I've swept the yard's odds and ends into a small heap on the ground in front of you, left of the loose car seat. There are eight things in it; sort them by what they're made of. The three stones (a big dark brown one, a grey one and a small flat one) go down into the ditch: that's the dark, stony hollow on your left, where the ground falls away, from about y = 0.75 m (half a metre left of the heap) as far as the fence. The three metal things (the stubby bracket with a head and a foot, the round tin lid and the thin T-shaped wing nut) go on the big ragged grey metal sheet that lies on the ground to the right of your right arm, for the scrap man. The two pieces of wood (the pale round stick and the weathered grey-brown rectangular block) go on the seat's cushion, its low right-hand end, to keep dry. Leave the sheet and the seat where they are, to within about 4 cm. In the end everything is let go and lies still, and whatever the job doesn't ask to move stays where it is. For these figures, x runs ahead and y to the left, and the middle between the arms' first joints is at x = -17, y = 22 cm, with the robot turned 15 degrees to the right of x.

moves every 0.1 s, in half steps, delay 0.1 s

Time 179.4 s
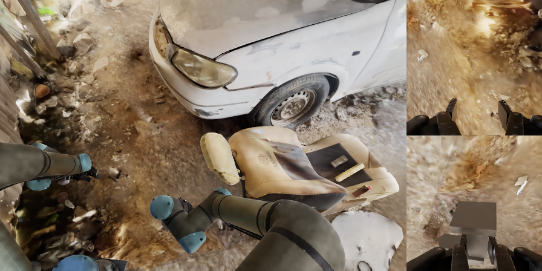C551 R493739335529592526438497579029 L360757386540591507409541493058

R581414476501540522490
R587416483501540522490
R591420487501540522490
R594422491499540520490
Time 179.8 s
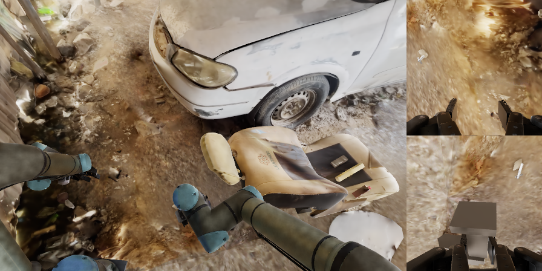C551 R508724330522595520461490592029 L360757386540591507409541493058

R594424493499542520490
R594424495501540520490
R594424495501540522490
R596424495501540522490
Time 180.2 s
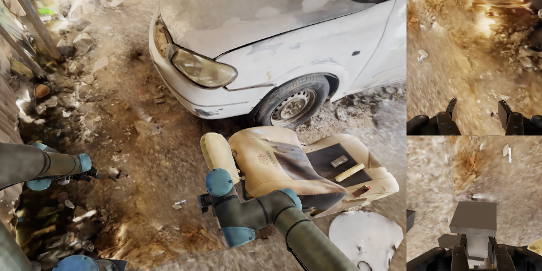C551 R525710329514598515488487598029 L360757386540591507409541493058

R596424495501540522490
R596422497501540520490
R596422497501540520490
R594422497501540520490
